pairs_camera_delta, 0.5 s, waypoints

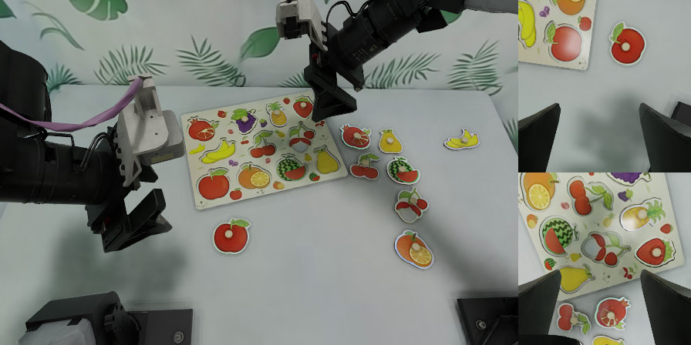R 95 -127 498, -61 34 71, 6 -88 47, 74. L -135 36 394, 63 12 77, 38 82 -44, 75. Camera 512, 2 -46 -89

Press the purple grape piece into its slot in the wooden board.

R: position x=+0 y=+3 z=-8 rotation rx=-0.5 ry=-1.6 rz=+0.2 grip=+1 | L: position x=+2 y=+0 z=+1 rotation rx=-0.1 ry=+0.9 rz=+0.2 grip=-1
